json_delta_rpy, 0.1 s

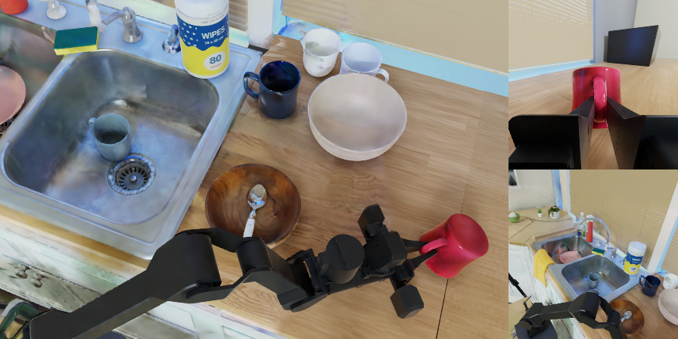R 375 -500 71, 60 -80 -5, -80 -60 0, 9. Camera -33 -339 898, 47 18 -86, 36 -93 0

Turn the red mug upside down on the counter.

{"arm": {"position": {"x": -3.2, "y": 3.7, "z": -6.4}, "rotation": {"roll": 0.6, "pitch": 0.4, "yaw": 0.0}, "grip": 0.00}}
